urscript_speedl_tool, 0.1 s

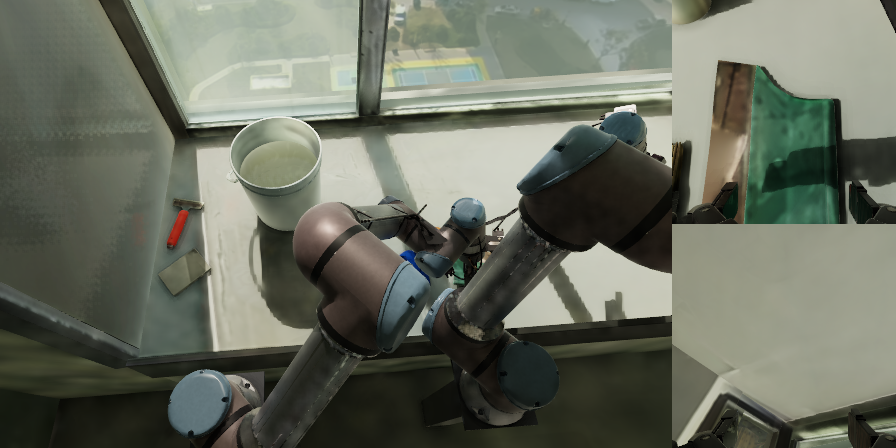R 729 840 646, 60 72 34, -68 25 69, 87. L 363 1090 446, 26 96 -6, -19 -1 -98, 88. Camera 1121, -2 88 48, 100 2 0

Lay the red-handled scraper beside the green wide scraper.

speedl(in_tool([0.000, 0.000, 0.000, 0.00, 0.00, 0.00]), a=5) # right
rq_move(0) # right
speedl(in_tool([-0.006, 0.002, -0.001, 0.00, 0.00, 0.00]), a=5) # left
rq_move(0) # left
